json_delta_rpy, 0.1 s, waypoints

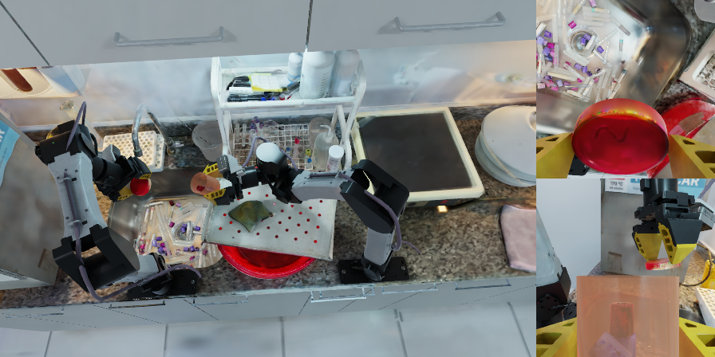R 195 145 235, -17 99 0, 98 17 9, 50. L 225 337 219, 20 -31 -93, 50 -78 37, 58. Camera -197 -5 967, 48 -1 -88, -6 -100 -2

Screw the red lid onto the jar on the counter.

{"right": {"position": {"x": 0.1, "y": -0.1, "z": -1.1}, "rotation": {"roll": 0.0, "pitch": -0.1, "yaw": -0.2}, "grip": 0.31}, "left": {"position": {"x": -4.7, "y": -68.7, "z": 60.1}, "rotation": {"roll": -12.2, "pitch": 3.4, "yaw": 16.8}, "grip": 0.42}}
